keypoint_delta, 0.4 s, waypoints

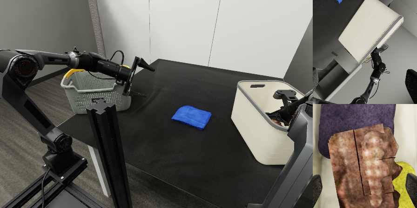R 515 487 563, -4 88 47, 100 2 5, 105. L -37 322 622, 92 38 -1, 31 -73 61, 106. Camera 601, 0 57 82, 100 0 0

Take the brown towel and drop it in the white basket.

R496405494498500502507499499 L501498501501500503496505496
